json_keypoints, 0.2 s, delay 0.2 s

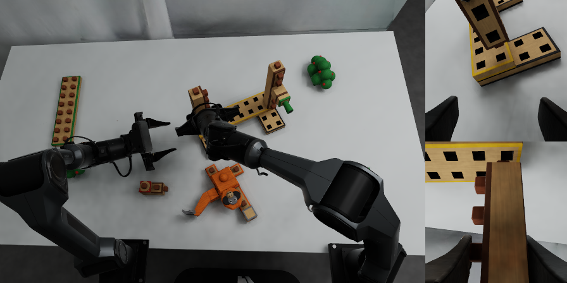R 366 86 141, 63 26 -73, -37 93 1, 43. L 329 196 72, 38 -77 -51, -91 -21 -36, 69. Camera -2 -2 869, 37 8 -93, 2 -100 -8
{"right": {"points": [289.9, 55.4, 228.2, 377.7, 57.1, 140.5, 354.5, 115.8, 141.1]}, "left": {"points": [284.0, 289.3, 133.4, 288.5, 187.1, 56.5, 369.6, 205.6, 88.3]}}

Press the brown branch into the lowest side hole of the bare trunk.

{"right": {"points": [289.4, 59.1, 217.1, 370.3, 84.0, 131.5, 362.2, 102.3, 131.5]}, "left": {"points": [284.0, 289.3, 133.3, 287.9, 187.0, 56.4, 369.6, 205.5, 88.1]}}
